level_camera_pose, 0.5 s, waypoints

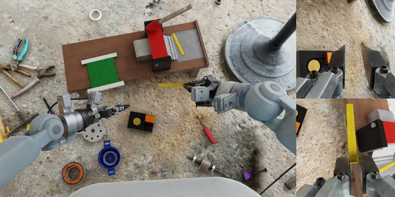R 125 918 328, -57 71 41, -7 -54 84, 10. L -81 1014 283, 74 54 39, 65 -73 -21, 20. Camera 1197, 0 96 29, 100 0 0
R531730332443571541493446584010 L480753321574554539565427479020

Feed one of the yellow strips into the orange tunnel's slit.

R529739319436570532464436568000 L485751318588545515546426451020
